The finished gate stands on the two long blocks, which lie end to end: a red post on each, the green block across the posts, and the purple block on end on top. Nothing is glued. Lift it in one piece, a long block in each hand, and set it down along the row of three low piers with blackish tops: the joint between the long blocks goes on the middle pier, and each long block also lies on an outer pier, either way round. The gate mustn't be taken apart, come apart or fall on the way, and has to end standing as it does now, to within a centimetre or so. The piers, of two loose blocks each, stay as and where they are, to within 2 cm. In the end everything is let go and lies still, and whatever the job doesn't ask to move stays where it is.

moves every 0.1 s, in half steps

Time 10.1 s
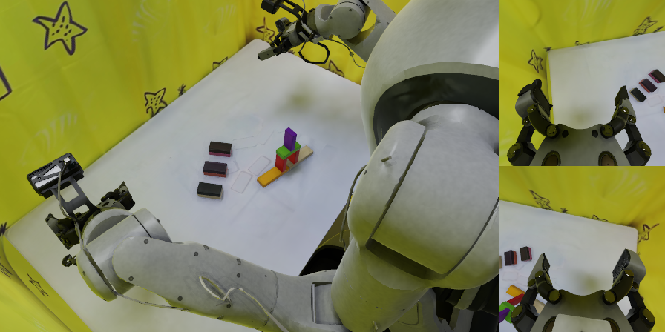C555 R511648454428560536544500590121e620641394 L428641327445558560575502567121e533636277

R503502497500500500491 L503502503500502500491
R505502495500498500491 L509504504500502500491
R520512478499492498487 L535514518499512498487
R531518464499488496491 L556524532497520497491
R553534441498480491487 L591540548493532494487e537494457
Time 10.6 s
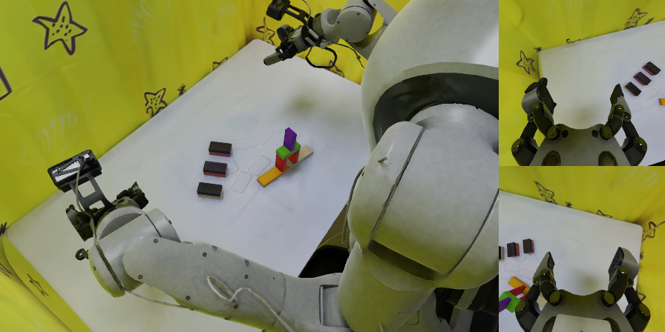C555 R515650448427561530537500593104e626639392 L437644332452559565581502558104e537636275

R567542423496472491491 L619550563491540494491e540490442
R578552414497468487487 L635562571489550495486
R581556410499466485491 L644566577489556493490
R575558411499462485487 L639564574487556493487e492482445
R570558414497462485491 L632560568486558497491e468480443
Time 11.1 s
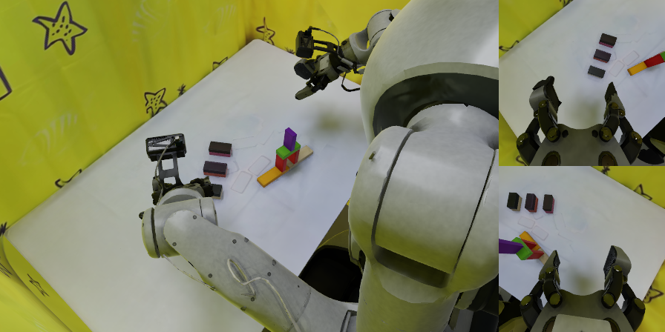C555 R532663425427569505506499600084e648630387 L471659350488567573599502515085e541634263

R559554424500464484487 L622562560484560498486
R552550428502462484491 L610558557486558499490
R540546434501460486486 L594550553487558501486e425490497
R537548441501462486490 L587550549485558501491e411486504
R525544448503462486487 L575548540485558505487
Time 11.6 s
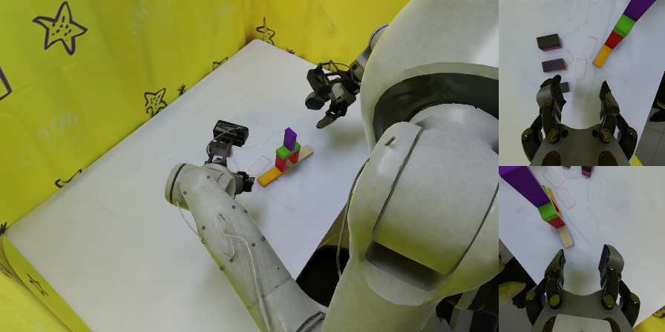C555 R542673409437576485475499597066e656623392 L495671362521575563594501467067e527631260

R519542453505462487491 L565544538488556505491
R506536466505466489487 L550536530490552506486e372454519
R500532473505468489491 L537536519488550509490e364440527
R494524482506472493495e475500570 L522530511489542510494
R493518488505478495500e477496571 L514524510492534508500
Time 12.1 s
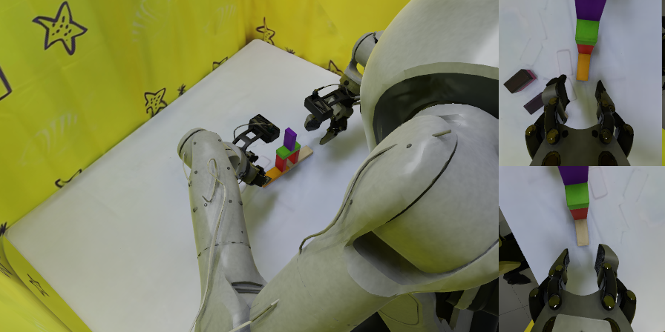C555 R544682399452583470447500585050e652624405 L509681370542581540568500427050e499621269

R497516495505482495500 L505516505495524505500
R494510499503488497500 L501510502497516505500e451462523
R496504499502494499500 L496508499497508503500
R498502501e496488534 L499506498498506501500
Re498486533 L498502500
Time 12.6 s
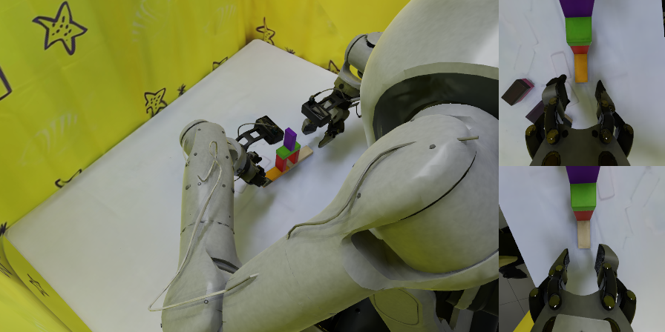C555 R543684398456584469441499581050e649623412 L510683370544583533560500420050e490615274

R503502503 L500500502e487486501
Le488486499
L497502497
hold
hold
hold
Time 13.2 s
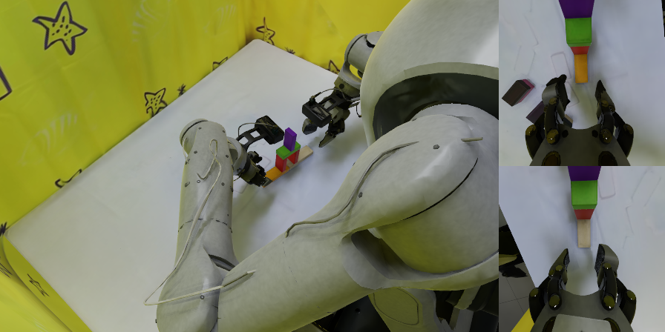C555 R543684399456584469440499580050e649623414 L510683371544583533560500420050e489614274

R498504500 L501504502
R494510499 L501508502
R489520495500498500500 L505520503500496500500
R483526494498496500500e478508515 L509528506e486486509
R483528492e477506517 L513530507e480480516
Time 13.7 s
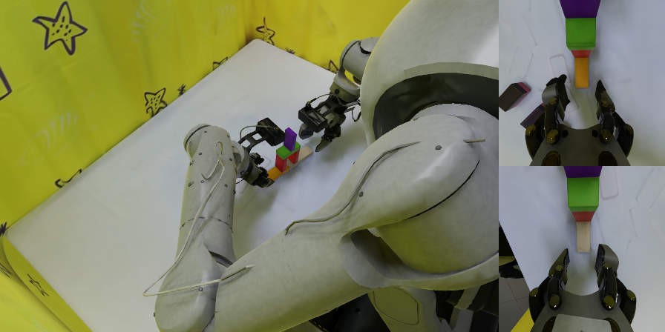C555 R541689398457584468439500580050e647624414 L511687372544583534562500421050e488613276

R487528495 L505530503
R489522493500498500495 L505522505500500502495
R490516491500500500495 L509516506500500500495
R493508494500500500491 L507512504500500500491e483482512
R495504495500500500493e495496513 L506506501500500500493e477474511
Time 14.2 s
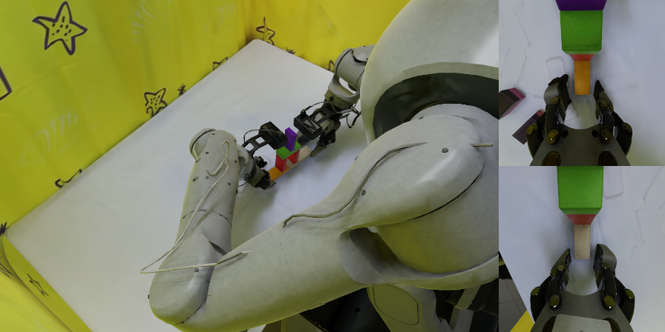C555 R539693397458585468439500579043e644626415 L513691374544583535562500422043e487612279

R497500497e496494516 L497504495
hold
R500500500500500500477 L498500500500500500477
R500498500500500502477 L500500500500500500477
R500498500500500502486 L500500500500500500485
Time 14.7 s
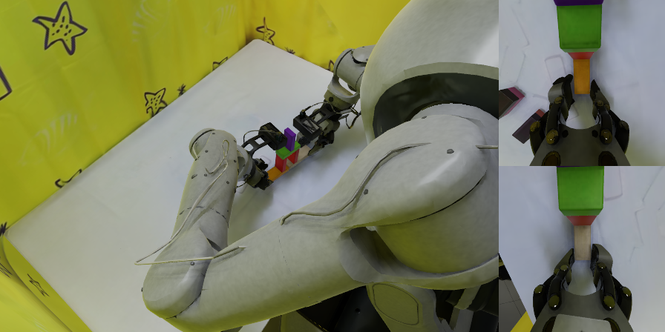C555 R539693396457584468439499579030e644625416 L512691373544583534561500421029e485610279

R500500500500500500487 L500500500500500500488
R500500500500500500487 L500500500500500500488
R500500498500500500487 L500500500500500500488
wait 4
R500498500 L500498500
hold
R500492500 L498490500
R500486502 L498484500e481476502
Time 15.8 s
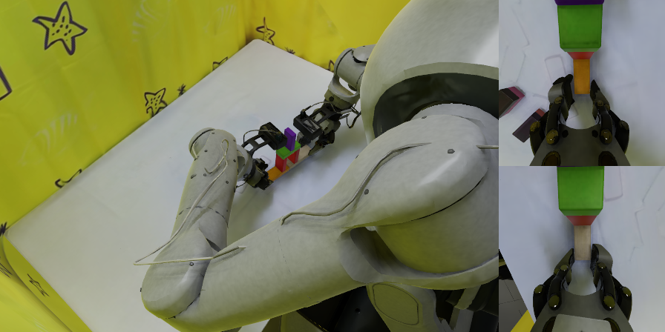C555 R539692396457585468439499579030e644625417 L512690373544583534562500421029e484609279

R493476503500496500490 L494474499500498500490e478468497
R489470504e488494524 L491468496500496502490
R476464507501492502490e477498529 L485468494501492502490
R473466508502488500490 L483466494502492500490
R461470509502486500490 L475472492500488500490
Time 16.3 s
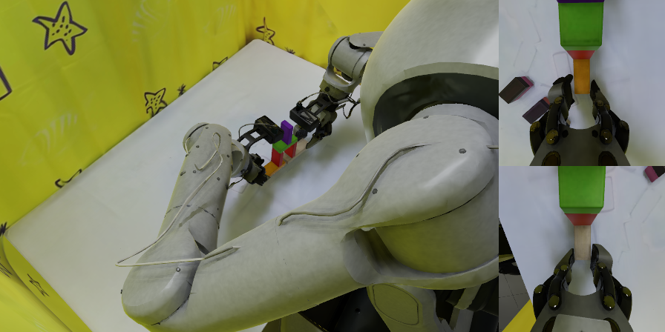C555 R535685396461585465433500575030e639625422 L509683372541583537567500425029e481603275

R453476509501486502490 L471478493500484500490e489476479
R445486508500484502490 L470488489500484500490e491478477
R445492508500482502490e432504535 L468492486500484500490
R440494509500482502490e427498538 L470496489500482500490
R444496511502482500490 L468498488500482500490
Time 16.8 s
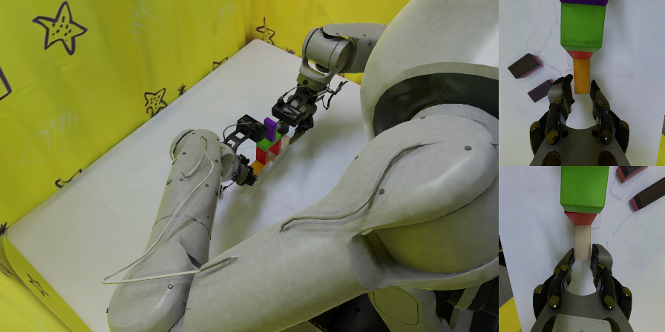C555 R523683398466585458422500563030e623627428 L501681369535583543578500437029e480599270

R440498510502482500490 L470500489500482500490
R439496504500482502490e424490527 L470500489500482500490
R443496505500484502490e429482532 L474500490500484500490
R451496509502484500490 L476500490500484500490
R453496505502486500490 L480498491500486500490
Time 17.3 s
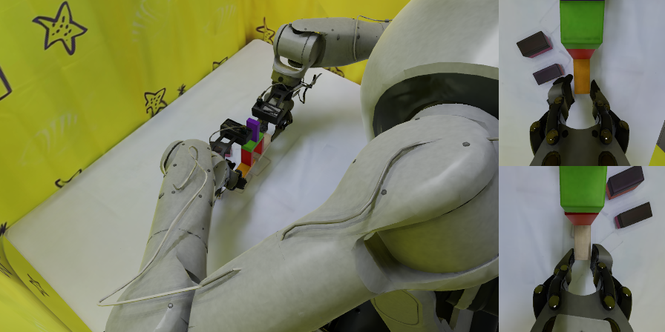C555 R511683399473585454414500551030e607625433 L494681367527583548587500450029e481598265

R455496500500488502490 L481498493500488500490
R461498501500488502490e447474523 L481498493500488500490
R463498501500488500490e449458535 L483500494500488500490
R467498509504490499490 L485500494500490500490
R469498509504490501490 L486498497500492498490
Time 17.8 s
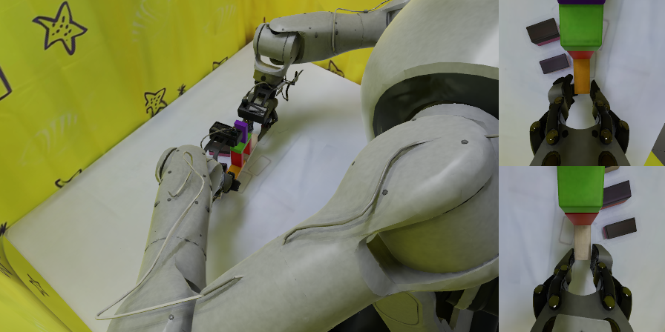C555 R502683398477584451409500542030e594619438 L489681365523583550591500459029e481597262

R471496501500490502490e452454528 L486498497500492500490
R471498508502490500490 L484500496500490500490
R471498510504492499490 L488498497500492500490
R472498506502492499490 L488500497500492500490
R473496500500490500490e450450513 L488500497500492500490
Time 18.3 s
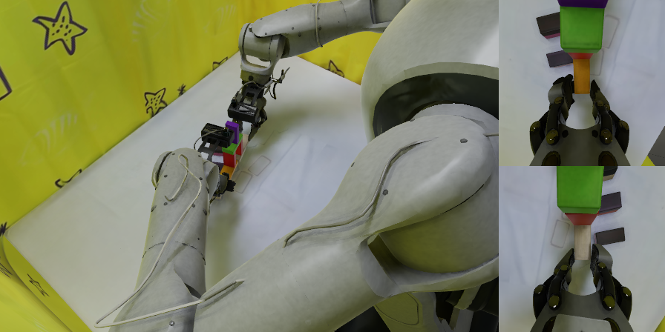C555 R497683398481584449406500535030e584610442 L486681365519583552594500466029e482597261

R472496506502490500490 L489500495500492500490
R471498508504492501490 L488498497500492500490
R472498504504492501490 L488498497500492498490
R475498502502492500490 L488500497500492498490
R475496502502492500490 L486500497500492500490
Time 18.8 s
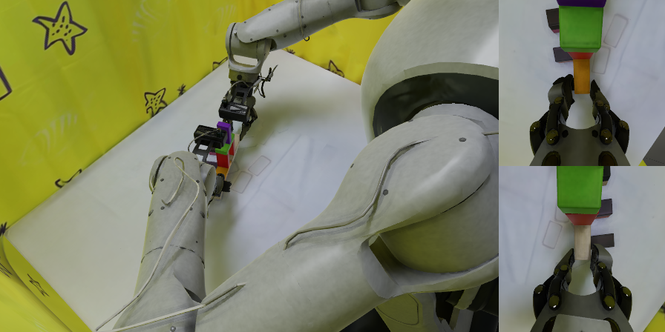C555 R490683398485584448404500528030e572600442 L482681364515583553596500473029e482597259

R476498505502492500490 L488500497500492500490
R477498503502490500490e450456484 L488500497500494500490
R476498505504492501490 L490500498500494500490
R474498506506492501490 L488500497500492500490
R477498501502492500490e457468473 L491500496500494500490
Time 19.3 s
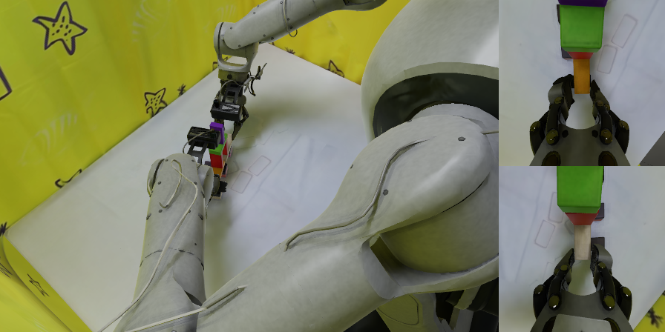C555 R485683398488584447402500521030e563593438 L479681363511583554598500479029e483597258

R479500503502492499490e457468471 L493500496500494500490
R480500506504494501490 L494502499
R483502502 L496504499500496500490
R490504500 L496506501e506512499
R492506500500498500490e478488480 L498506501
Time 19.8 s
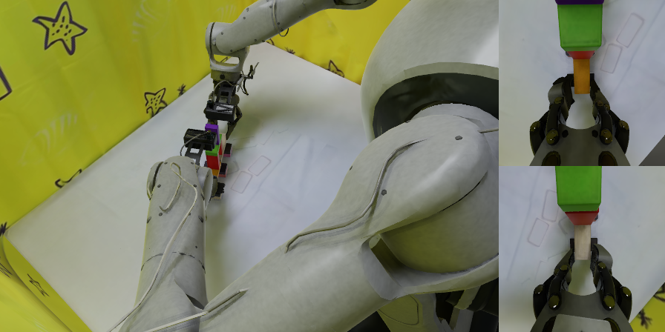C555 R482684399489584447402499518030e556589433 L478682363509583555599500483029e483597258

R496506499e478484480 L498504500
R497502505 L500502500
R496498501
R496496499
R496496499
R496498499
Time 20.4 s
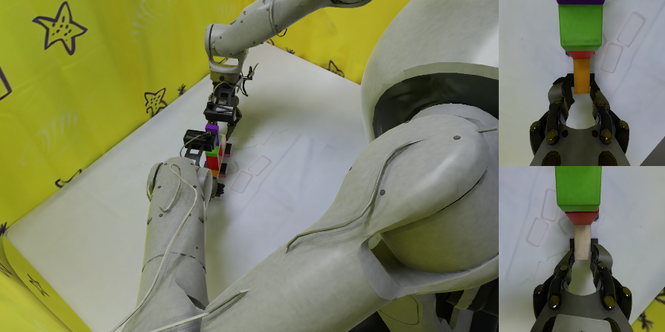C555 R481684399490584447402499517030e554587431 L477682363509583554599500483029e484598258

hold
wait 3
R500502500 L500502500
R500504500 L498504500
R500508500 L498510500
R500514498e486498482 L498512500
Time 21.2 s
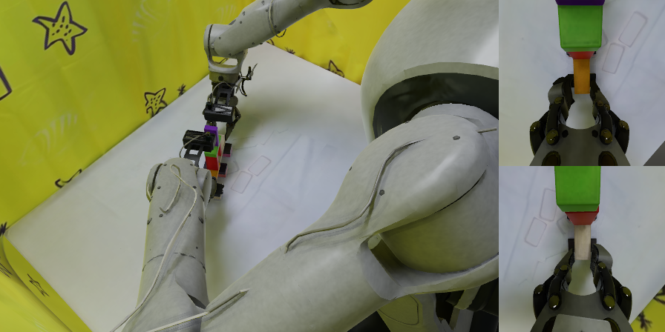C555 R481685399490584447402499517030e554588431 L477683363509583555599501483029e484598258

R500514498e484496482 L499512498
R501512502 L500512498
R498504501 L500508498
L502504499
hold
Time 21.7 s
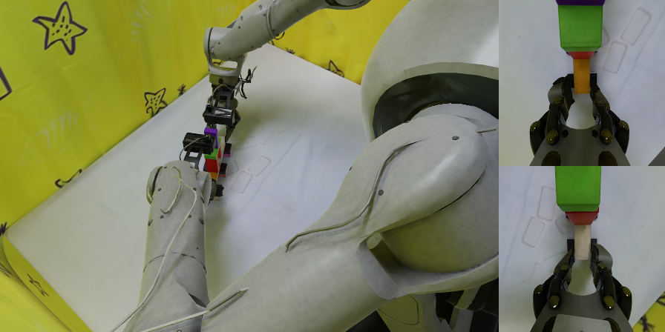C555 R481687399490585448402499517030e552587429 L477685363509583555599500483029e484599259

R502504499e492496492
R502504499e492496492
hold
hold
hold
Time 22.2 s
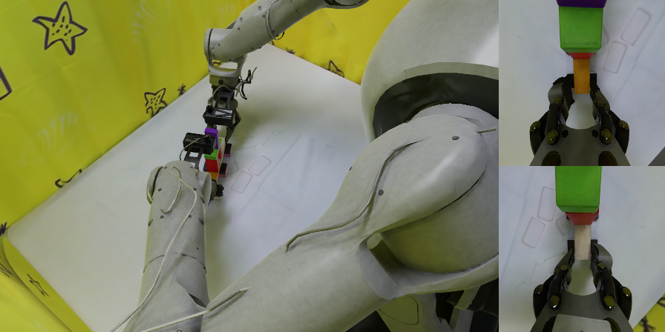C555 R481687398490584447401499517030e551587428 L477685363509583555599500483029e484599259

R500500502500500498514 L500502500500498500514
R500500502500500500513 L500502500500498500514
R499500498500500500509 L502500500500500500510
R501500496
hold
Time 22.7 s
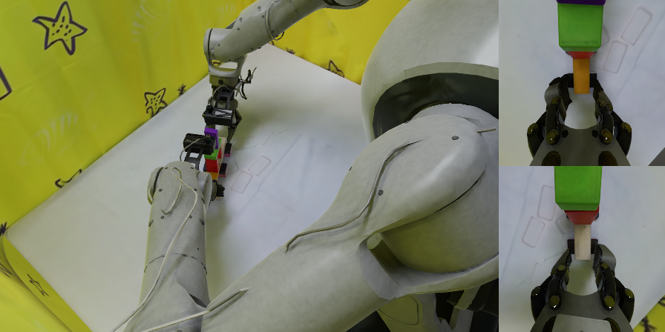C555 R481687399490585448401500517041e551587427 L477685363509583555599500484041e484599259

hold
hold
R501494502 L499496498
R501490504 L499490496
R503470515498500501508 L495470485502500499508
R506452526496500501508 L491450475507500497508
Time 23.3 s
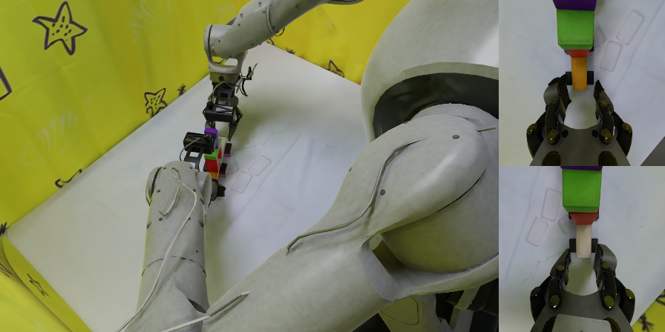C555 R482683400491584446401500517046e552584430 L477681361510582556599499483046e485596255

R511432540489500502505e515448532 L486432462517498498505
R514422546485502505500e518446535 L487424452527498498500
R520428556483502504500 L487432441532498495500
R523434553479500503500 L490438440536500494500
R516458539485502503500 L490462455523498497500
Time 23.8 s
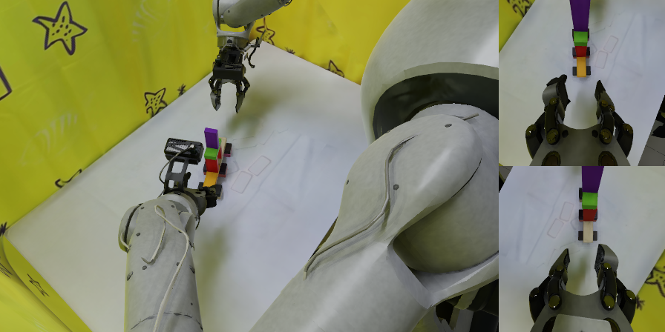C555 R486666409489573433401500516049e556575437 L475664350513564576599500483048e490584239

R506478526491504502500 L492484471511498498500
R504490511e495488495 L500492492506500499500
R501498506e492490492 L497500495
R501502504 L497500497
L497500497
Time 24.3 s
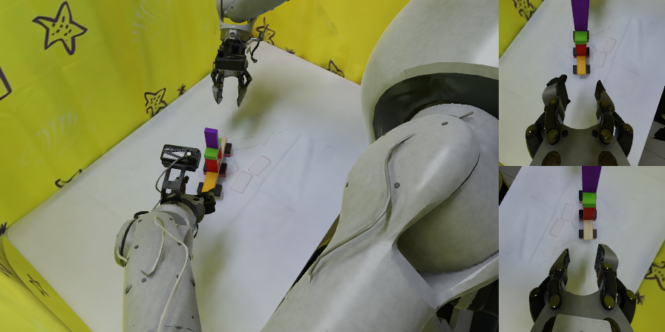C555 R487664411488571431402500517049e557574437 L475662348513561578599501483048e491581237

L497500497
hold
hold
hold
hold
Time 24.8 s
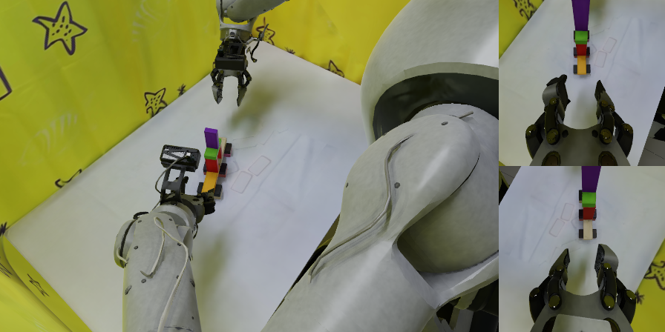C555 R487664411488571431402500517049e557574437 L475662348513561578599501483048e491581237

hold
hold
hold
hold
hold
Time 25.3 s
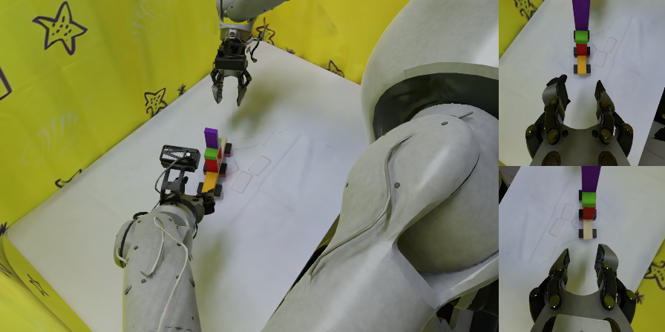C555 R487664411488571431401500517049e557573437 L475662347513561578599501484048e491581237

done
